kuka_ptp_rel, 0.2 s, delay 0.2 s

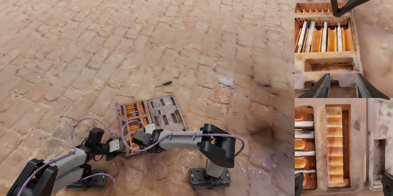R joints 69 100 58 -39 20 55, 168 -26 59, 37 1 -93, 21 -98 7, 90. L joints -22 62 5 2 45 44, 132 132 48, 12 -80 -59, -99 -17 3, 31. Camera -121 0 933, 56 0 -83, -1 -100 0

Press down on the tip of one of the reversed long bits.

R: PTP_REL {A1 0.04, A2 -0.05, A3 -0.07, A4 0.02, A5 0.01, A6 0.01}
L: PTP_REL {A1 -0.12, A2 0.16, A3 -0.16, A4 0.55, A5 -0.02, A6 -0.13}
L: GRIP(29.6)
